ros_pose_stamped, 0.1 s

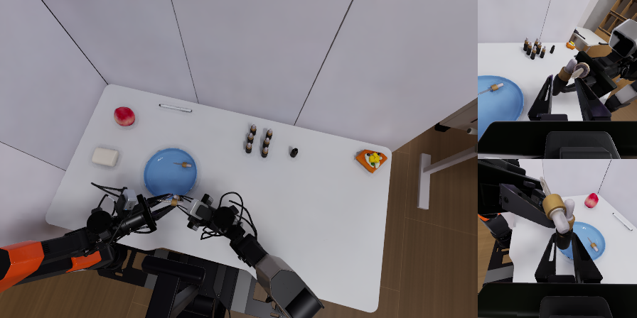R 222 83 193, 24 95 -19, 97 -24 1, 22. L 214 103 218, 66 -74 -14, -64 -65 41, 34. Camera 131 -117 1021, 30 7 -95, 23 -97 0
right_pose: {position: {x: 0.2217, y: 0.0830, z: 0.1933}, orientation: {x: -0.605, y: -0.479, z: -0.502, w: 0.390}}
right_gripper: {position: 0.0215}
left_pose: {position: {x: 0.2141, y: 0.1034, z: 0.2182}, orientation: {x: 0.740, y: -0.155, z: 0.528, w: 0.387}}
left_gripper: {position: 0.0338}

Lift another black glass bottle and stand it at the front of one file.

right_pose: {position: {x: 0.2218, y: 0.0829, z: 0.1696}, orientation: {x: -0.609, y: -0.480, z: -0.498, w: 0.388}}
right_gripper: {position: 0.0000}
left_pose: {position: {x: 0.2103, y: 0.1078, z: 0.2170}, orientation: {x: 0.810, y: -0.040, z: 0.411, w: 0.417}}
left_gripper: {position: 0.0343}
